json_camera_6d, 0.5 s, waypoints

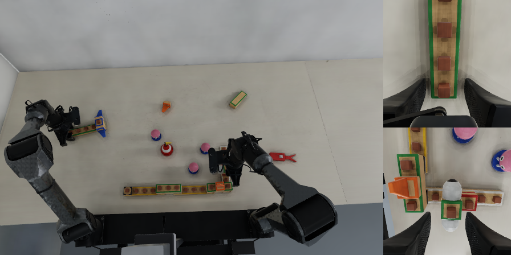R 138 147 919, -6 42 91, -3 -91 42, 45. L -518 24 1072, 4 39 92, 27 88 -38, 51. Camera 1013, 1 -40 -92
{"right": {"position": [0.138, 0.147, 0.919], "rotation": [-0.998, 0.007, -0.067, -0.035, -0.908, 0.417], "gripper": 0.045}, "left": {"position": [-0.518, 0.024, 1.072], "rotation": [0.963, -0.262, 0.066, 0.267, 0.884, -0.382], "gripper": 0.051}}

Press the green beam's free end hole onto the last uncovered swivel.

{"right": {"position": [0.138, 0.136, 0.900], "rotation": [-0.998, -0.006, -0.063, -0.020, -0.913, 0.407], "gripper": 0.047}, "left": {"position": [-0.517, 0.023, 1.072], "rotation": [0.963, -0.260, 0.065, 0.265, 0.885, -0.383], "gripper": 0.000}}
